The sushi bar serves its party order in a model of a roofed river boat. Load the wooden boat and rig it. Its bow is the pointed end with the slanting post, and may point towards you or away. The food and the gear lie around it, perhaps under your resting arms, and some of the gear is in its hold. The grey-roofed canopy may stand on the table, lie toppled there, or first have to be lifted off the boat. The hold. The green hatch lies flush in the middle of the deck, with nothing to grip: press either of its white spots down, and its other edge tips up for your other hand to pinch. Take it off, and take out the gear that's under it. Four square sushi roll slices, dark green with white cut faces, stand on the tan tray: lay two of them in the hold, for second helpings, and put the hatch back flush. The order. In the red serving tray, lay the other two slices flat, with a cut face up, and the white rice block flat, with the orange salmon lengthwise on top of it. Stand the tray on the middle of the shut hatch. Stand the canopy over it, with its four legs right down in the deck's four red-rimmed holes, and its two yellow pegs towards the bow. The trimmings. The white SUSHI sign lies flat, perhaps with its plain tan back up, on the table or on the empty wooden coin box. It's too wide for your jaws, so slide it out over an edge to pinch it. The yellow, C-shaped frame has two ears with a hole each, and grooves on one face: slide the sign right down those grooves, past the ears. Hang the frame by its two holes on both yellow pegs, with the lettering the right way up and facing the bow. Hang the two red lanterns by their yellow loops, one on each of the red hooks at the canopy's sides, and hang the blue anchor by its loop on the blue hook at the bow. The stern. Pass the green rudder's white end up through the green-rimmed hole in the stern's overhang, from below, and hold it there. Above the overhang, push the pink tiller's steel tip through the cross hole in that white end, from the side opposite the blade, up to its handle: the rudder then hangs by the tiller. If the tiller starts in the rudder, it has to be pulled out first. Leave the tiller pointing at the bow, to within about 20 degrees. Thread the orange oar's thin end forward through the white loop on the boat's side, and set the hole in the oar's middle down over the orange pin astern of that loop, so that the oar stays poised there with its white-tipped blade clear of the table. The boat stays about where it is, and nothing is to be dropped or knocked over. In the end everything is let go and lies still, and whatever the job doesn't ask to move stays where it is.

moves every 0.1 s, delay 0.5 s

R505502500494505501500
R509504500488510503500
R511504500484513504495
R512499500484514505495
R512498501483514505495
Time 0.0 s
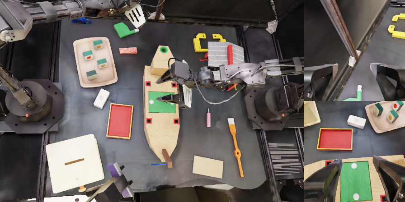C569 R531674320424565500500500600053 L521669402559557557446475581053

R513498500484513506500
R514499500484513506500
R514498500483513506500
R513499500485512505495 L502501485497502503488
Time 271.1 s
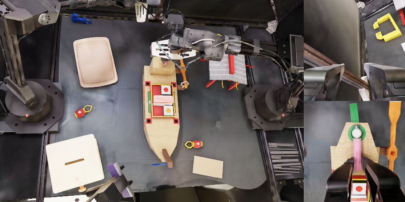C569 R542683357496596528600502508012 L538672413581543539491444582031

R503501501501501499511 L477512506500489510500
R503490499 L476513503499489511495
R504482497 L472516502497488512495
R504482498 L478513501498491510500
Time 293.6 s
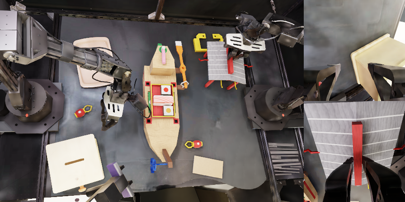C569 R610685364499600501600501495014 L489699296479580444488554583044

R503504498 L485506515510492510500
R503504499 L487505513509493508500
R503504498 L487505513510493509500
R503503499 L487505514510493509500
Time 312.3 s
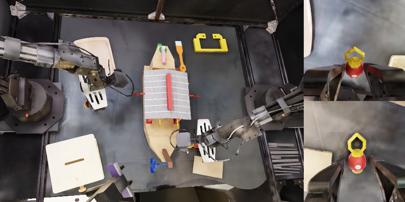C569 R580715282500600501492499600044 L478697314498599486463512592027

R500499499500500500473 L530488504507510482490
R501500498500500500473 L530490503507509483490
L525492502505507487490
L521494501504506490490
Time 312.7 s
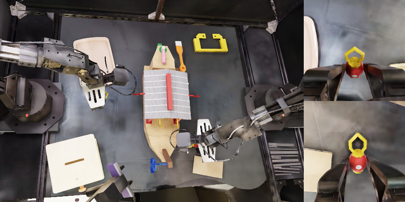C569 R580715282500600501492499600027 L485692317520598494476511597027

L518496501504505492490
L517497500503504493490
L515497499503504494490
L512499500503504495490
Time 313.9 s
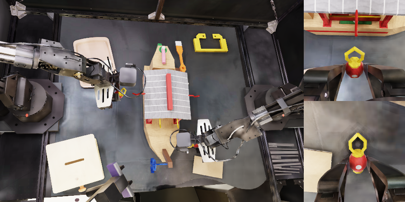C569 R580715282500600501493499600027 L503685319551586501495501600027

L504500500
L503500500
L503500501
L503500500
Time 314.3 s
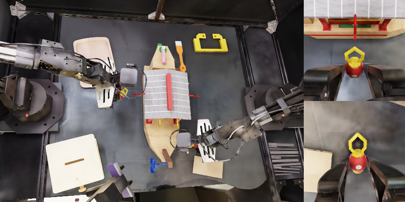C569 R580715282500600501492499600027 L504685319553585502497500600027

L503500500
L503500500
L503500500
L503500500
R500485502500500501490 L510500500
R500470504500500502490 L516500500501500498490
R498464505500501504490 L519498499
R495465514501504512490 L522497499501501497490
R494468522502505518490 L524499499501501497490
R496475528502506522490 L525503498
R497481531503506523490 L523506498
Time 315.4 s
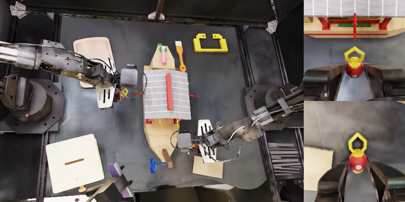C569 R581714282500600501492499600027 L505686319552585502497500600027

R497485532503506523490 L516511498501501499490
R497485531504505523490 L510513498500501499490
R498485531504504523490 L506509498
R498486531504504523490 L504504499
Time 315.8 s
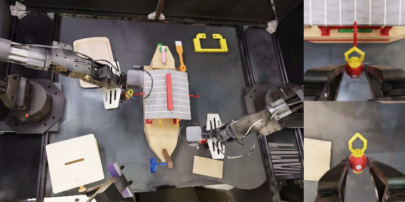C569 R581703286487599502496497600027 L510687320552585502497499600027

R498488529505504521490 L502503500
R498488527505503520490 L502501501
R498489526505503518490
R498489525505502517490 L502501501
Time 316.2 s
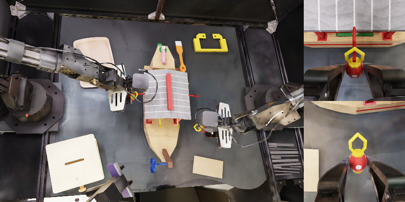C569 R580697295461592506506496600027 L513691319553585502497499600027

R499491524505502516490
R498491524506502516490 L502501500
R499492524506503515490 L502501500
R499492522506503513490 L502501500
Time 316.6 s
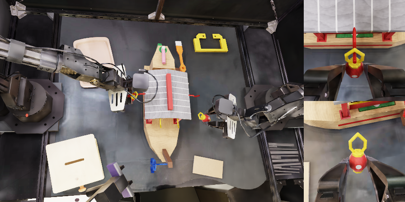C569 R580692304439579511514497599027 L514691319553584502498499600027

R499494519506502511490 L502501500
R499496517505502509490 L502501500
R499496515505502507490 L503500500
R499497515504502506490 L502501500
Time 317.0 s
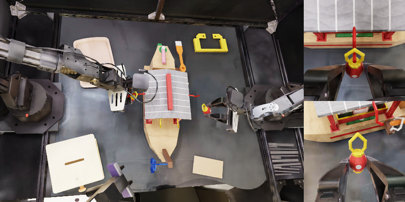C569 R579688311425565515519500598027 L514691319553585502498499600027

R499498515504503506490 L503501500
R499497515504503506490 L503500500
R500499515504503505490 L502501500
R500501512503503502490 L502501501
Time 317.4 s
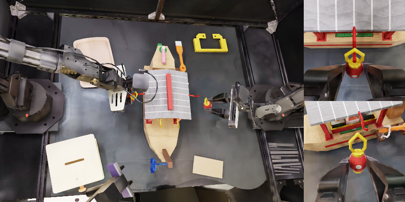C569 R579686315417553518521500598027 L514691319553585502498499600027

R499501510503502500490 L503501500
R499502509503502500490 L503501500
R499503508502502499490 L502501500
R499503508502502499490 L503501500
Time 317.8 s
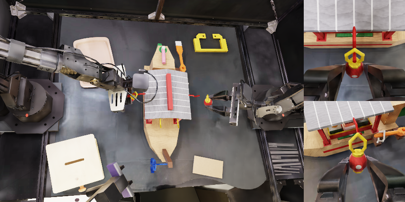C569 R579684317414546519522501597027 L514691319553585502498499600027

R499503508502502499490 L503500500
R499503508502502499490 L503500500
R499502508502502500490 L502501500
R500503508502502499490 L503500500
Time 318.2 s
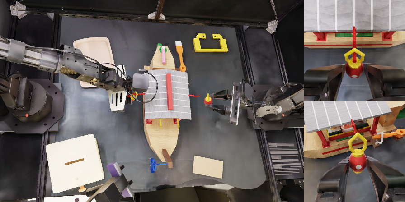C569 R579684318413545520523501597027 L514691319553585502498499600027

R499502509502502499490 L502501500
R499503508503502499490 L503500500
R499502508503502499490 L503500500
R499502508503502499490 L502500501
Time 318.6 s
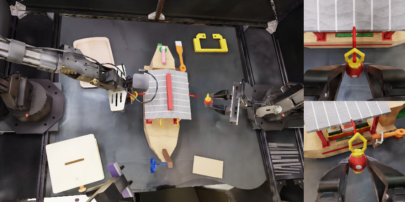C569 R579684318413545520523501597027 L514691319553585502498499600027

R498502507502502499490 L502501501
R499502506 L503500500
R499502506 L503500500
R498502506 L502501500
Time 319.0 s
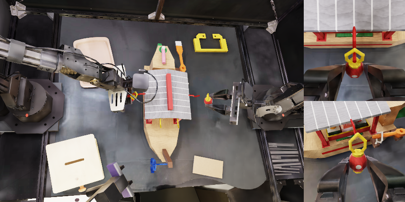C569 R579684318413545520523502597027 L514691319553585502498499600027

R498501507503502500490 L503500501
R498501506 L503501501
R498502506 L503500500
R498502505 L502501500
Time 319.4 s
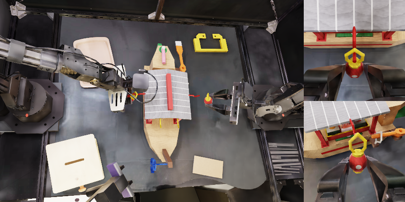C569 R579684318413545520523502597027 L514691319553585502498499600027

R499502505 L503500500
R498502505 L503500500
R499502505 L503500501
R499502505 L502501501
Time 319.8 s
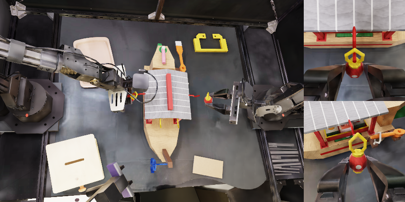C569 R579684319413544521524501597027 L514691319553585502498499600027

R499502505 L503500500
R499502504 L503500500
R499503505 L503500500
R499502504 L503500500
R499502505 L502501500
R499503505 L502501501
R491504505 L502501501500500500514
R482505505502500499490 L502501501501500500512
R478507508 L499495500501500499510
R477507510 L496489500
R479508509 L493484499
R482509508503501500490 L493485499
R486506507 L495489500
R490505507 L499494499
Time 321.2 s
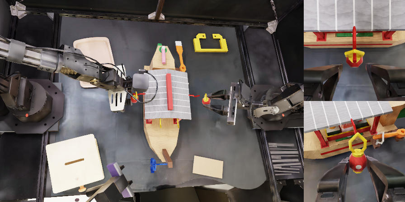C569 R577685318413545520523500597027 L513691320553585502498499600037

R494506507 L501497499
R496508507 L502498499
R498509508502501499490 L502498499
R499510507 L502498499
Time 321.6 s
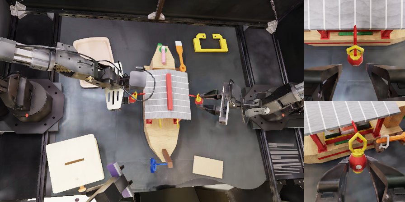C569 R572689319413546520523500597027 L511687320553585503497499600038

R500509507502501498490 L502498499
R501508508502501498490 L503498499
R501506507 L503498499
R501504505501501499490 L503498500
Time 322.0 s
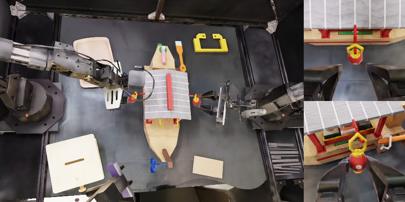C569 R571690319413545521523500597027 L510687320553585503497499600038

R501504505 L502498499
R501505506 L503498499
R501505506 L502498499
R501505506 L502498499
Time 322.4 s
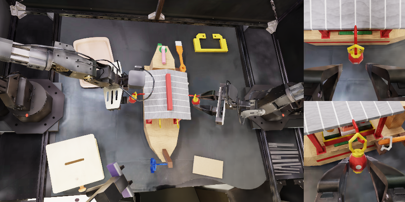C569 R570691319413544520523500597027 L510687320553585503497499600038

R501505506 L503498500
R501505506 L503498500
R501505506 L502498499
R501505506 L503498499
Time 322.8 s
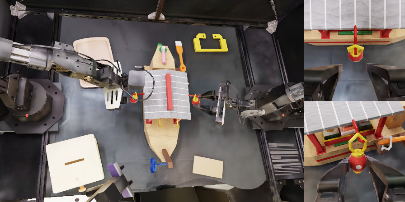C569 R570691319413544520523500597027 L510686320553585503497499600038

R501505506 L503498499
R502506506 L502498499
R501505506 L503498499
R501505506 L502498500
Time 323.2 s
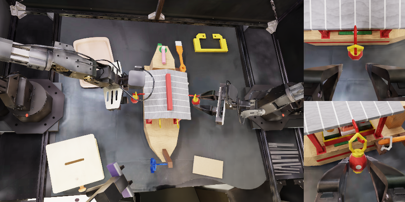C569 R570691319413544520523500597027 L510686320553585503497499600038

R501505506 L502498499
R501505506502501498514 L502498500
R501506506502501498512 L503498499
R501504505502501499510 L503498499
R500503505 L503498500
R500502505 L503498500
R500501506 L502498499
R506498504 L502498499
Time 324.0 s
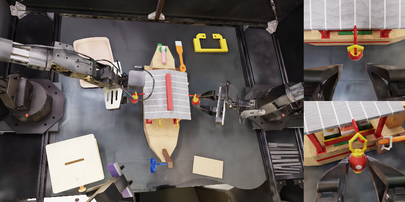C569 R570691319413544520523500597032 L510686320553585503497498600038

R511495502 L503498500
R515492500 L503498499
R516491499 L502499499
R514494504507502496500 L502498499
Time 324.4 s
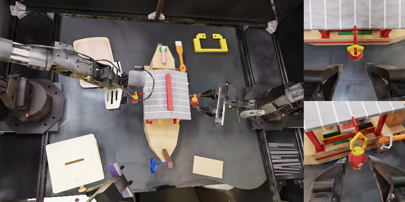C569 R570692319413545521523499597038 L510686320553585503497498600038

R512497510513502492500 L502498500
R511501513516503488506 L502498499
R511502512516503487506 L502498499
R509503508514501486506 L503498499
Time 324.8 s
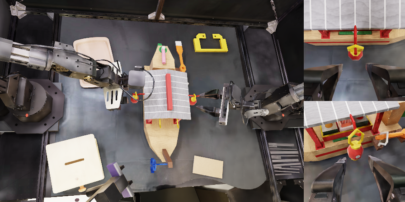C569 R574690319413545521523499597038 L510686320553585503497498600038

R509504505513500485500 L502498499
R509506502511499483500 L503499499
R509507499510498483500 L503498499
R509508496508496482500 L502498500
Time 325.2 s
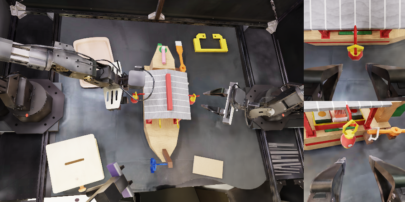C569 R579690322418549528522483596040 L510686320553585503497498600038

R509508494508495482500 L502499499
R508509492506494481500 L502499499
R508510489505493481500 L503498500
R507510487503492482500 L502498499
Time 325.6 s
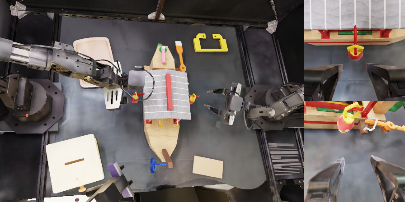C569 R584693323429560537512459590045 L510686320553585503497498600038

R507511485503491482500 L503498500
R505510483502490482500 L503498500
R504510481501489482500 L503498500
R502509479499488483500 L502498499
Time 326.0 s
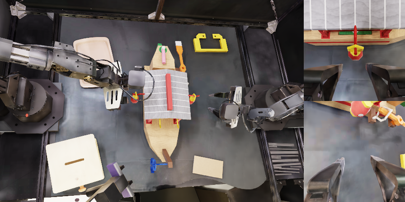C569 R589697321441571538493448585045 L510686320553585503497498600038

R502509477498487484500 L502499499
R501508475497487485500 L503498500
R500507473496486485500 L502498500
R499506472495485487500 L502498500
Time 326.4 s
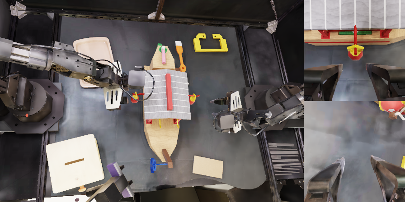C569 R593702316454581535470448580045 L510686320553585503497498600038

R499506471494485487500 L502498500
R498505469493484489500 L502499500
R497503468492484490500 L502498500
R496502467491483491500 L502498499
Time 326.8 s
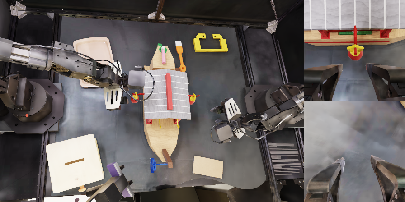C569 R596705308466590527446458573045 L510686319553585503497498600038

R496501466490483491500 L502498499
R495500465489483493500 L502498500
R494499465489483494500 L502498499
R493498467489485496500 L502498500
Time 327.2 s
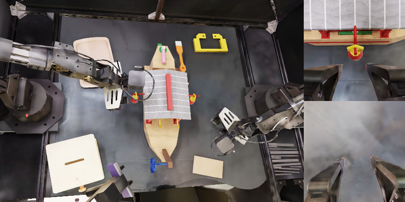C569 R598708298478596516426472561045 L510686319553585503497498600038

R492496469490487497500 L502498500
R493496474491489498500 L502498499
R493497484494494499500 L503498500
R493497487495495500500 L502498500
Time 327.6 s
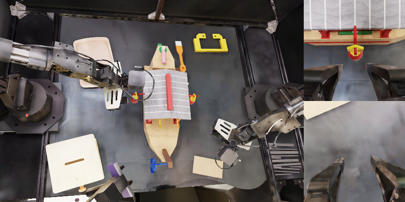C569 R599709287487599502411488544045 L510686319553585503497498600038

R492496488496495501500 L502498499
R492496488496495501500 L502498499
R493496489496495501500 L502498500
R493497489496496501500 L503498500
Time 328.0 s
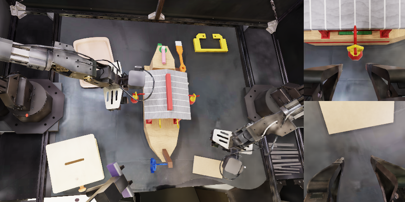C569 R599709277493599490404496529045 L510686319553585503497498600038

R493496489496496501500 L502498500
R492496489496496501500 L503498499
R492496492497497501500 L502498499
R494497494 L502498500
